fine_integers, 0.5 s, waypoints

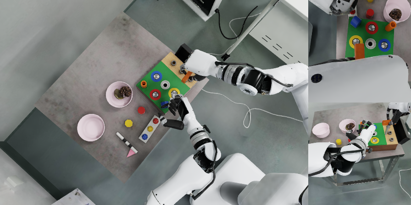R 525 -107 193, 6 45 -89, 99 12 13, 16, tips -38 130 188, -45 166 207, -50 121 152, -70 125 143, -91 131 136. L 500 55 176, 77 53 -36, 36 -83 -43, 24, tips 22 98 202, 22 159 213, 33 118 159, 55 122 155, 77 127 151. Camera 441 145 1001, 12 -11 -99, -69 -73 0
52487,-10709,19256,-18491,-21405,-5696,1587,-3845,12997,18780,-4526,16582,20700,-5002,12139,15201,-7021,12483,14303,-9114,13056,13597,49974,5508,17584,-21957,-1304,-12905,2420,2157,9834,20152,2228,15887,21332,3304,11813,15921,5485,12186,15467,7660,12664,15085

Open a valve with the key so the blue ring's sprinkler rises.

51580,-14149,16816,-20440,-21139,-5626,0,-3846,12994,18780,-4527,16581,20700,-5002,12139,15201,-7021,12483,14302,-9114,13056,13597,50868,9211,18960,-24534,-2455,-9351,3030,2162,9919,20141,2230,15805,21315,3304,11813,15921,5485,12186,15467,7660,12664,15085
